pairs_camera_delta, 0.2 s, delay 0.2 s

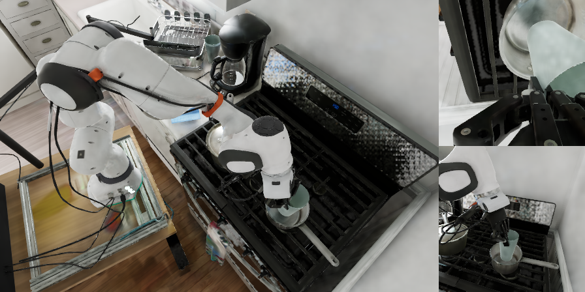R 210 185 804, 30 68 68, 78 -58 24, 5. Camera 976, 0 -54 -84

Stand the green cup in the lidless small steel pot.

position x=-1 y=+16 z=+27 rotation rx=+0.7 ry=-0.5 rz=-0.4 grip=-5
